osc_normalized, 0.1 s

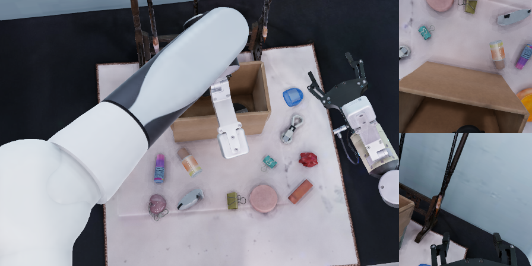R 604 -225 147, 95 31 -3, 30 -88 38, 69. L 587 20 142, 23 1 -97, -26 96 -5, 36. Camera 170 48 999, 35 -1 -94, -4 -100 0

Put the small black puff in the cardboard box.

[0.000, 0.000, 0.000, 0.000, 0.000, 0.000, -1.00, 0.004, 0.002, -0.092, -0.003, -0.003, 0.001, 1.00]
